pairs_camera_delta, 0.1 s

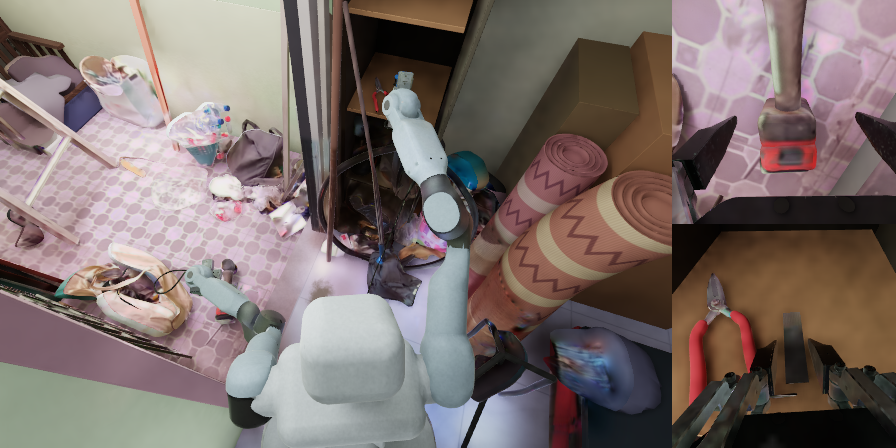R 232 -436 1202, 18 -37 91, 98 17 -12, 31. L -504 313 1517, 0 40 92, 100 -7 3, 101. Camera 1535, -1 -52 -85

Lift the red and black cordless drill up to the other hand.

R: position x=-1 y=+6 z=-39 rotation rx=+0.2 ry=+0.1 rz=+0.2 grip=+2
